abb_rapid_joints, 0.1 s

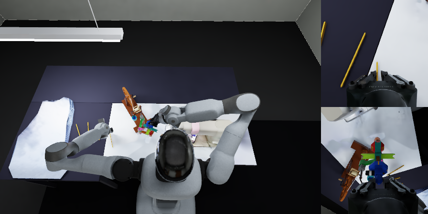R joints 56 68 -76 124 -39 33 -32, 334 122 350, 25 48 -84, -90 43 -2, 19. L joints 141 4 -62 -103 -122 18 -32, 391 480 25, 34 11 -94, 33 -95 1, 13. Camera -170 42 1427, 50 1 -87, 1 -100 0
T_ROB_R: MoveAbsJ [56.0,68.1,-76.1,124.0,-39.1,33.3,-32.4], vmax, fine, tool0;
T_ROB_R: g_MoveTo 18.7;
T_ROB_L: MoveAbsJ [141.3,4.1,-61.7,-103.5,-121.7,17.7,-32.4], vmax, fine, tool0;
T_ROB_L: g_MoveTo 12.5;

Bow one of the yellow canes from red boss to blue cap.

T_ROB_R: g_MoveTo 0.0;
T_ROB_L: MoveAbsJ [142.8,6.1,-60.9,-101.8,-122.3,16.0,-30.8], vmax, fine, tool0;
T_ROB_L: g_MoveTo 10.2;
